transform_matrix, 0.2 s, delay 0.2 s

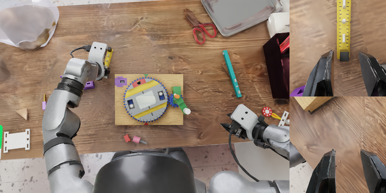R 175 -255 93, 40 44 -80, 76 -65 3, 31. L 392 147 31, 38 -10 -92, -25 -97 0, 32. Camera 106 9 737, 24 -1 -97, -5 -100 0
right matrix: 0.506 0.762 0.404 0.175 0.620 -0.647 0.444 -0.255 0.600 0.026 -0.799 0.093; gripper: 0.031
left matrix: 0.892 -0.254 0.375 0.392 -0.232 -0.967 -0.102 0.147 0.389 0.004 -0.921 0.031; gripper: 0.032

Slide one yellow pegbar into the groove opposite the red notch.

right matrix: 0.507 0.762 0.404 0.175 0.620 -0.647 0.443 -0.255 0.599 0.026 -0.800 0.093; gripper: 0.032
left matrix: 0.894 -0.252 0.370 0.391 -0.232 -0.968 -0.098 0.149 0.382 0.002 -0.924 0.022
